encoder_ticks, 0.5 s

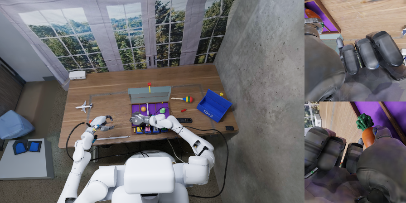R joints -30 -30 -50 -106 -111 38 2, 492 122 63, 70 13 -70, -2 -98 -20, 28, tips -44 -149 241, -43 -187 242, -15 -141 140, 8 -146 132, 23 -149 128. L joints 101 37 -31 -142 17 14 -28, 384 281 190, 15 -40 -90, 94 35 0, 40, tips -65 136 233, -64 183 232, -27 144 136, -6 144 133, 13 147 129. Camera -112 -8 1353, 51 0 -86, 0 -100 0
1708,1702,1480,845,790,2481,2069,28,-44,-149,241,-43,-187,242,-15,-141,140,8,-146,132,23,-149,128,3202,2474,1695,428,2236,2207,1724,40,-65,136,233,-64,183,232,-27,144,136,-6,144,133,13,147,129

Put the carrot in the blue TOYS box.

1655,1577,1643,671,1020,2543,2296,0,-44,-149,241,-43,-187,242,-15,-141,140,8,-146,132,23,-149,128,3202,2474,1695,428,2236,2207,1724,42,-64,137,233,-63,182,232,-27,144,136,-6,144,133,13,147,129
